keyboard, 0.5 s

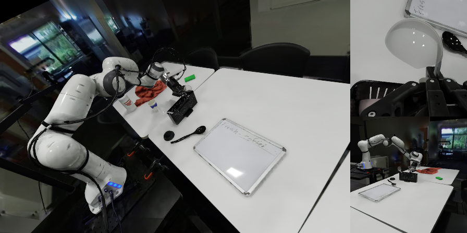R -161 572 805, 47 59 -65, -66 -25 -71, 3. Camera 703, -27 64 72, 92 39 0

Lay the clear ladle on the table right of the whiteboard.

> x3
